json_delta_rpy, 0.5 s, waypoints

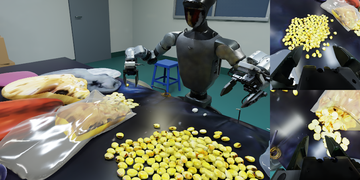R 255 -196 83, 39 47 -79, 73 -68 -5, 44. L 217 286 163, 75 -30 -59, -33 -94 5, 82. Camera 847 510 438, -61 -69 -38, -75 66 0

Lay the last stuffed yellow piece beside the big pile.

{"right": {"position": {"x": -60.6, "y": -99.5, "z": -9.7}, "rotation": {"roll": -7.6, "pitch": 6.4, "yaw": -17.7}, "grip": 0.55}, "left": {"position": {"x": 0.0, "y": -0.1, "z": 0.2}}}
